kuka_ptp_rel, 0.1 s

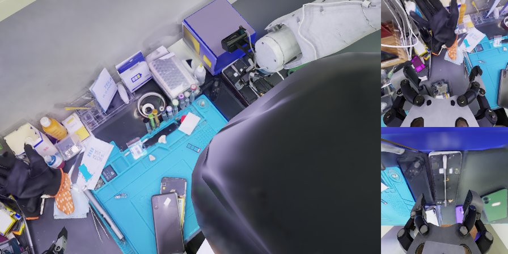R joints -130 48 97 -111 54 22 17, 377 -341 60, 20 -1 -98, -5 -100 0, 96. L joints 110 -79 -123 -133 52 -30 -60, 353 356 157, 78 -19 -59, -26 -97 -3, 120. Camera 159 64 906, 24 -19 -95, -63 -78 0

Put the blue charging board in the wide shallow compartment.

R: GRIP(95.7)
L: PTP_REL {A1 -0.25, A2 1.93, A3 0.81, A4 -0.02, A5 -0.54, A6 -1.53, A7 -1.27}
L: GRIP(80.7)
